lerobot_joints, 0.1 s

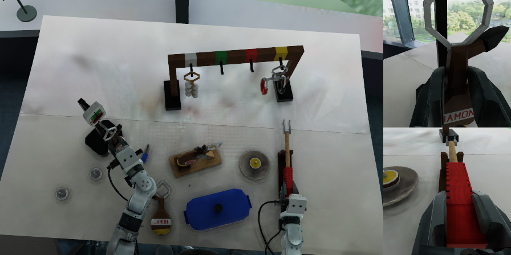R joints 2 -27 -4 5 30 -5 5, 330 -273 40, 98 -2 -17, -2 -100 0, 22. L joints -35 27 -15 7 -30 10 59, 410 271 135, 77 64 0, 64 -77 -2, 21. Camera 73 27 1132, 37 1 -93, 6 -100 1
{"right_j1.pos": 1.9, "right_j2.pos": -26.9, "right_j3.pos": -4.2, "right_j4.pos": 5.1, "right_j5.pos": 30.2, "right_j6.pos": -5.0, "right_j7.pos": 4.6, "right_grip.pos": 27, "left_j1.pos": -34.5, "left_j2.pos": 26.5, "left_j3.pos": -15.2, "left_j4.pos": 6.7, "left_j5.pos": -30.5, "left_j6.pos": 10.5, "left_j7.pos": 59.1, "left_grip.pos": 26}

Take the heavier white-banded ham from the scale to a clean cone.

{"right_j1.pos": 2.6, "right_j2.pos": -27.9, "right_j3.pos": -5.0, "right_j4.pos": 2.0, "right_j5.pos": 31.2, "right_j6.pos": -2.7, "right_j7.pos": 4.1, "right_grip.pos": 0, "left_j1.pos": -34.5, "left_j2.pos": 26.5, "left_j3.pos": -15.2, "left_j4.pos": 6.8, "left_j5.pos": -30.4, "left_j6.pos": 10.4, "left_j7.pos": 59.0, "left_grip.pos": 7}
